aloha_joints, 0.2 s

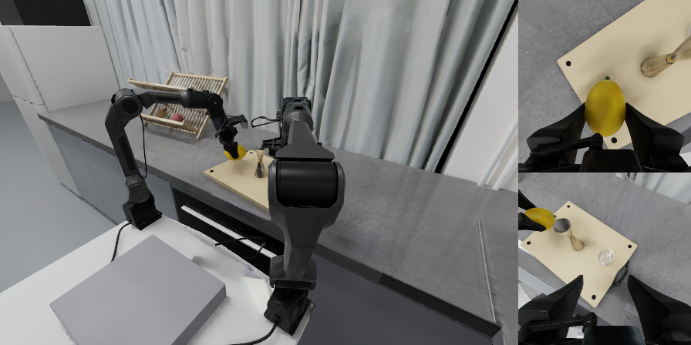R joints 30 69 -66 0 57 3, 269 -135 165, 50 26 -83, 46 -89 0, 74. L joints -24 91 -74 -2 60 18, 333 143 84, 30 -14 -95, -65 -76 -9, 58. Camera -317 -421 499, 71 48 -51, 56 -83 0
[-0.415, 1.583, -1.299, -0.033, 1.042, 0.314, 0.58, 0.515, 1.198, -1.155, -0.008, 0.989, 0.048, 0.74]

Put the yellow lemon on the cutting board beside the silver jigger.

[-0.446, 1.605, -1.255, -0.010, 0.980, 0.292, 0.47, 0.515, 1.198, -1.155, -0.008, 0.989, 0.048, 0.75]
